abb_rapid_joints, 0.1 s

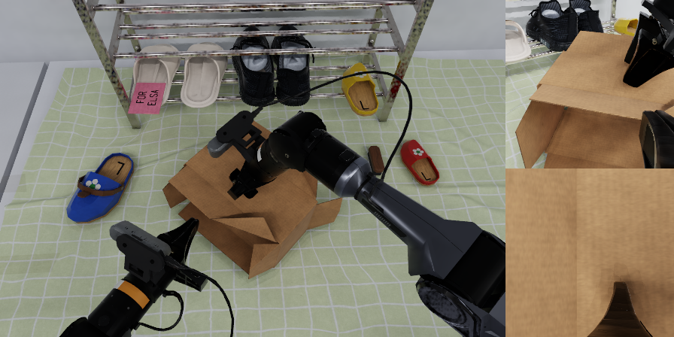R joints 41 119 -111 3 62 -6, 384 47 162, 28 29 -92, 72 -69 0, 50. L joints -31 58 -14 4 -28 -3, 267 143 198, 83 -51 -22, -52 -85 0, 0. Camera 6 50 777, 54 -2 -84, -3 -100 0
T_ROB_R: MoveAbsJ [41.0,118.7,-111.0,2.7,61.8,-5.6], vmax, fine, tool0;
T_ROB_R: g_MoveTo 50.2;
T_ROB_L: MoveAbsJ [-30.6,57.9,-14.3,4.2,-27.9,-3.2], vmax, fine, tool0;
T_ROB_L: g_MoveTo 0.0;

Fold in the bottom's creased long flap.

T_ROB_R: MoveAbsJ [41.2,120.4,-109.4,2.6,63.8,-5.3], vmax, fine, tool0;
T_ROB_R: g_MoveTo 50.1;
T_ROB_L: MoveAbsJ [-29.0,64.6,-19.1,1.1,-29.8,-0.8], vmax, fine, tool0;
T_ROB_L: g_MoveTo 0.4;
